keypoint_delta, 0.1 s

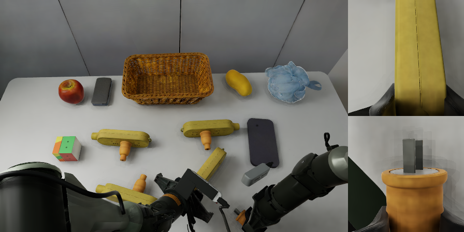R 185 656 113, -39 89 -24, 70 46 54, 30. L 56 653 200, 45 72 53, 78 -3 -62, 30. Camera 687, 0 83 55, 100 0 0

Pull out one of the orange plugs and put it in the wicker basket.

R501500496522513515480486482 L499500501476500520523498482
